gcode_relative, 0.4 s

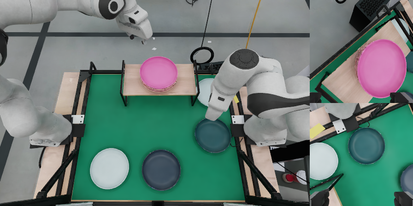R 34 -225 329, 0 0 -100, -91 41 0, 75. L 345 95 352, -21 -22 -95, -64 -71 30, 76. Camera -269 16 1007, 40 0 -92, 0 -100 0

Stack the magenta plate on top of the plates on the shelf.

T1 G91 G1 X0.0 Y0.0 Z0.0 A0.0 B0.0 C0.0 S78.0
T2 G91 G1 X0.0 Y0.0 Z0.0 A0.1 B0.0 C0.2 S78.0
